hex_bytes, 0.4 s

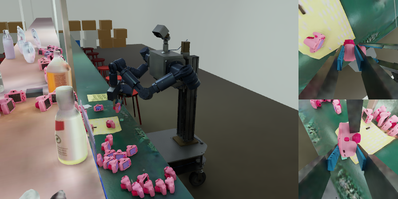R -229 718 1857, -18 71 -68, -96 1 27, 32. L -253 697 1815, -2 96 27, 24 -26 94, 22. Base. Head 10 45. Camera 847, 0 34 94, 100 0 0

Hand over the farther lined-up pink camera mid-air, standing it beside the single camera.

800800800800800800FFF8048017F98008008009A1800800800800800
